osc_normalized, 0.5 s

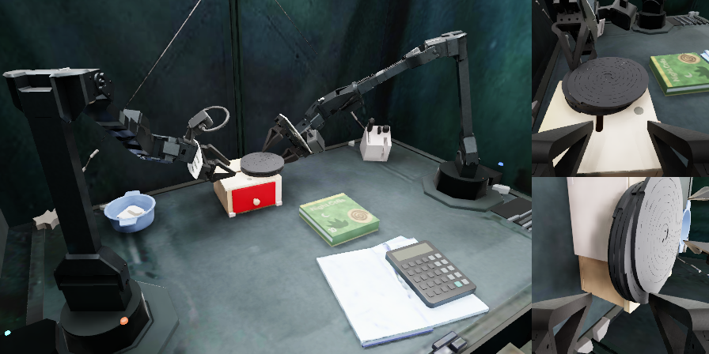R 298 -22 91, 7 81 -59, 6 59 81, 55. L 245 130 116, -13 -90 -42, -99 16 -3, 55. Camera -478 415 509, 77 -42 -48, -48 -88 -1

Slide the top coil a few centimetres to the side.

[-0.080, 0.047, -0.005, -0.004, 0.004, 0.047, -1.00, -0.392, -0.037, 0.036, -0.400, -0.365, 0.121, -0.76]
